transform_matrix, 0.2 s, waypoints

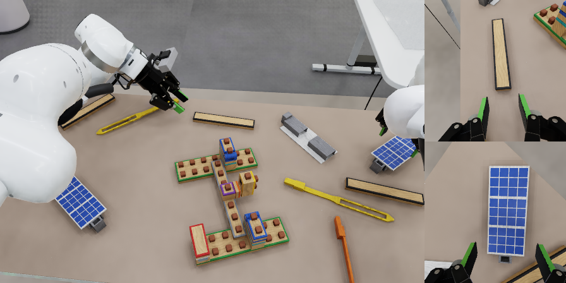R 579 -475 81, 14 -15 -98, -74 -67 0, 88. L 706 125 57, -7 -70 -71, -99 10 0, 48. Camera 7 -29 738, 63 5 -77, 8 -100 0
right matrix: 0.655 -0.743 0.136 0.579 -0.728 -0.669 -0.150 -0.475 0.203 0.000 -0.979 0.081; gripper: 0.088
left matrix: -0.076 -0.995 -0.071 0.706 -0.705 0.104 -0.702 0.125 0.706 -0.003 -0.709 0.057; gripper: 0.048

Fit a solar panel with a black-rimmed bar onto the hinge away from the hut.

right matrix: 0.627 -0.768 0.130 0.582 -0.753 -0.640 -0.154 -0.481 0.201 -0.001 -0.980 0.073
left matrix: -0.077 -0.994 -0.072 0.706 -0.705 0.105 -0.701 0.125 0.705 -0.004 -0.709 0.057; gripper: 0.049
